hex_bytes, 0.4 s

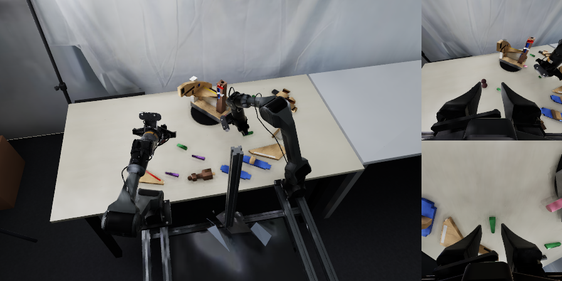R 160 1097 954, 25 97 7, -27 0 96, 39. L -207 881 781, 7 50 87, 100 2 -9, 37. Camera 1146, 0 78 63, 100 0 0

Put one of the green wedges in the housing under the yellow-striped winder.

7ED8118D27F68047FB9DF8028048017EE8038049F8
